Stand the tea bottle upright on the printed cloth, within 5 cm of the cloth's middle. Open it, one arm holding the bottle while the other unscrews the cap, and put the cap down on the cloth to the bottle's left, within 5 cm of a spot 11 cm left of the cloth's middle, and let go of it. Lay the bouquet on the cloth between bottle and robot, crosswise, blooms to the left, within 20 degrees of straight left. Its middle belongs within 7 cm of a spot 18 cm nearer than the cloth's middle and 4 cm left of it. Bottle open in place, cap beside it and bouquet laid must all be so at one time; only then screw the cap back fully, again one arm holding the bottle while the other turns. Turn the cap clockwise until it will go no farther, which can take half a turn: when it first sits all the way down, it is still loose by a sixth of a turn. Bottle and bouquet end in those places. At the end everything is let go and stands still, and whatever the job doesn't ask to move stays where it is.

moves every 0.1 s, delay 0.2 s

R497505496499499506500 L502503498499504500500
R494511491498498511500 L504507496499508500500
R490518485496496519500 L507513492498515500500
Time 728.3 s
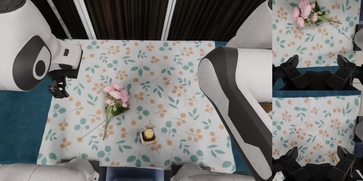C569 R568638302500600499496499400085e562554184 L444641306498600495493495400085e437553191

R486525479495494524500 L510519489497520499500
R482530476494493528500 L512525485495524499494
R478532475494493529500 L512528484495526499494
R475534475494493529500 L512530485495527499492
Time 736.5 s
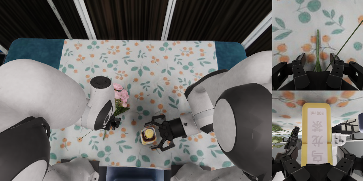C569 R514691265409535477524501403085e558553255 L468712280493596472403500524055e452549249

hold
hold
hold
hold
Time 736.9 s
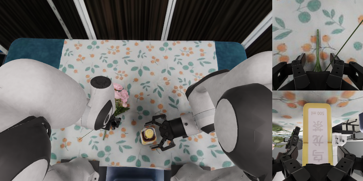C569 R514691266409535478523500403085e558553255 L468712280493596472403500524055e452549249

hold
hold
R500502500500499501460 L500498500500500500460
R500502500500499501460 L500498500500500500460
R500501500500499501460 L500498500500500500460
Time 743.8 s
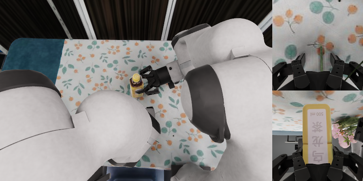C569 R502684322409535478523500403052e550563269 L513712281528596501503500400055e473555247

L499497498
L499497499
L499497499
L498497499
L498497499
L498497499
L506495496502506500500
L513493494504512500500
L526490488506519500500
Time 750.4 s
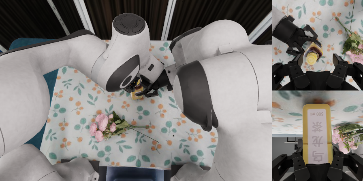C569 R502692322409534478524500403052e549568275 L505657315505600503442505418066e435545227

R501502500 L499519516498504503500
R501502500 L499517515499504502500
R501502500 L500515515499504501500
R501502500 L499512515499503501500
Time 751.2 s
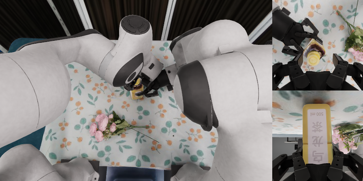C569 R502692322409534478524500403052e549568275 L504665319500600500441501419066e441545234

R501502500 L499512512499503501500
R501502500 L499510512499503500500
R501502500 L499508512
R501502500 L500506512
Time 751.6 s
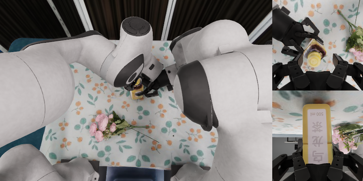C569 R502692322409534478524500403052e549568275 L504666319500600500441500419066e442546235

R501502500 L500505512
R501502500 L500505511
R501502500 L500505510
R501502500 L502504508
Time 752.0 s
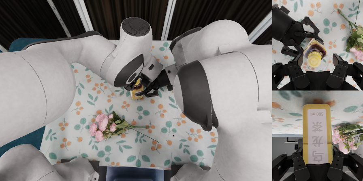C569 R502692322409534478524500403052e549568275 L503667320500600500440500420066e443546236

R501502500 L504502505
R501502500 L505500501
R501502500 L504499499
R501502500 L502498497
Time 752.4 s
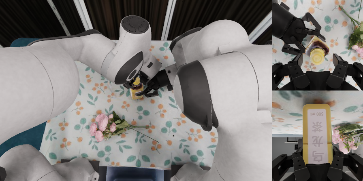C569 R502692322409534478524500403052e549568275 L503668322499600500439500421066e445546238

R501502500 L501498496
R501502500 L501498496
R501502500 L500498497
R501502500 L499498497
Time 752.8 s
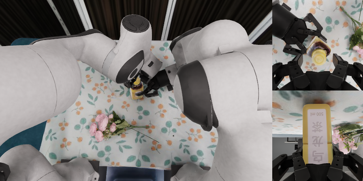C569 R502692322409534478524500403052e549568275 L504669323500600500439500421066e445546238

R501502500 L499498497
R501502500 L498498498
R501502500 L498498498
L498498498
L498498498500500500460
L498498498500500500460
L498498498500500500460
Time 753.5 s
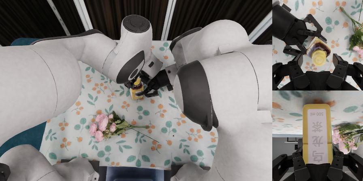C569 R502692322409534478524500403052e549568275 L504669323500600500439500421065e445546238

L498499498500500501460
L498500497500500501463
L499500499501500500472
L499500499501500500472
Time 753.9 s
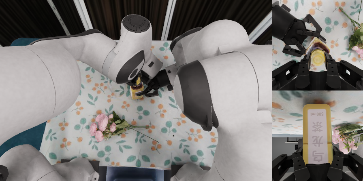C569 R502692322409534478524500403052e549568275 L504668322500600499439500421028e445546238

L499500499501500500472
hold
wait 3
L499501499500493501490
L499502499500486501490
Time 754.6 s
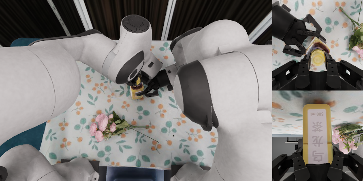C569 R502692322409534478524500403052e549568275 L504668322500600500439500421028e445546238

L499502500500469501490
L500502500500456501490
L500502500500447501490
L500502500500443501490
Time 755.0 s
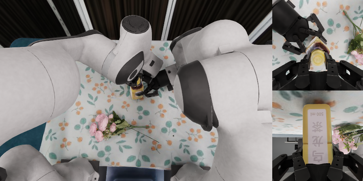C569 R502692322409534478524500403052e549568275 L504668322500600500454500411028e445546237

L500502500500442500490
L499502500500441500490
L499501500500451500490
L499501500499460500490
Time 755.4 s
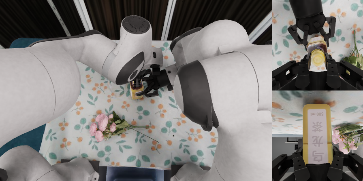C569 R502692322409534478524500403052e549568275 L504668322500600500511500401028e445546237

L499500500499468500490
L499500500499470500490
L499500500499471500490
L499500500499472500490
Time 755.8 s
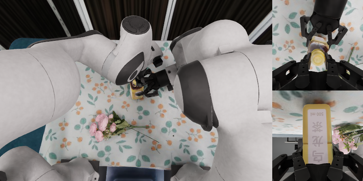C569 R502692322409534478524500403052e549568275 L504668322500600501550501414028e445546237

L499498500498480501490
L499496501498488501490
L499491501498494501490
L499486501498497501490
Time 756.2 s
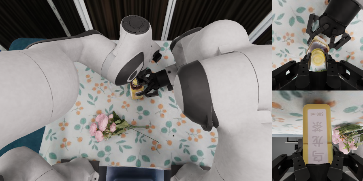C569 R502692322409534478524500403052e549568275 L504667322501600502570501428028e444546236

L499480501498498501490
L499475501498498501490
L500481502498498501490
L502487504
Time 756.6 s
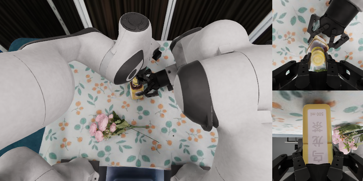C569 R502692322409534478524500403052e549568275 L504664322501600502571501430028e443546234

L503494505
L504499505498498501490
L504500506498498501490
L504501506
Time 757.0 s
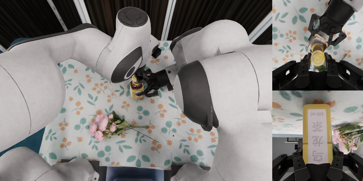C569 R502692322409534478524500403052e549568275 L503659321501600502572501430028e441545231

L504501506
L504503506
L503505504
L502505503
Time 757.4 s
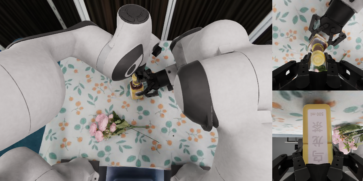C569 R502692322409534478524500403052e549568275 L503658321500600501573501431028e441545231

L501503501
hold
L501498499
L500497498
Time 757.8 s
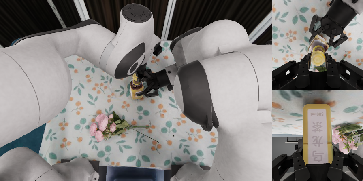C569 R502692322409534478524500403052e549568275 L503659322499600500573500431028e443545233

L500498498
L500498498
L500498498
L499498498
L499498498
L499498498
L484500500
L469503501
L467504500
L459507500
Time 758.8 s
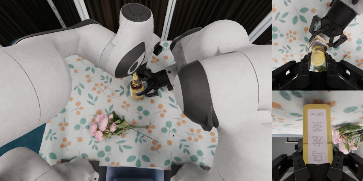C569 R502692322409534478524500403052e549568275 L503659323500600500573500432028e443545233

L455509499
L450510500501503500490
L460509500502503500490
L461515501502503500490
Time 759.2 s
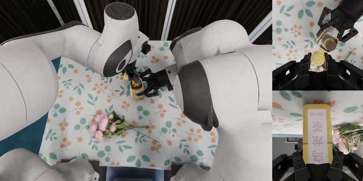C569 R502692322409534478524500403052e549568275 L493661324500600498574499433028e440545231

L463522501502504500490
L460529501502504501490
L467525501502504501490
L473533501502504502490
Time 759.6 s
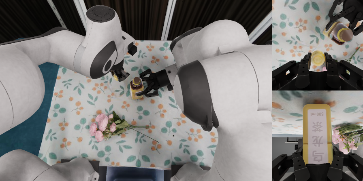C569 R502692322409534478524500403052e549568275 L482664324501600498575498433028e438545230

L480540502502504502490
L483549503502504502490
L486544504501504503490
L489548505501504503490
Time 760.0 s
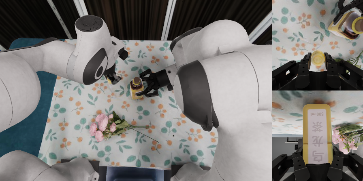C569 R502692322409534478524500403052e549568275 L475671324502600499575498433028e438545231

L493550505501504502490
L494555505501504502490
L495547504500503502490
L496549503
